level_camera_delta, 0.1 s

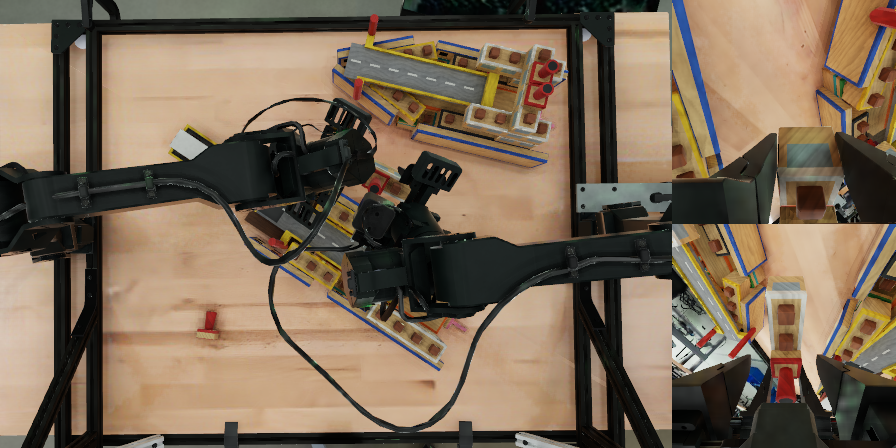R 79 673 60, -19 80 56, -42 45 -79, 59. L 20 705 107, 47 85 23, 41 -44 80, 31. Camera 851, 0 100 2, 100 0 0

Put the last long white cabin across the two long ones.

R495518512500500500501 L500500500500500500469
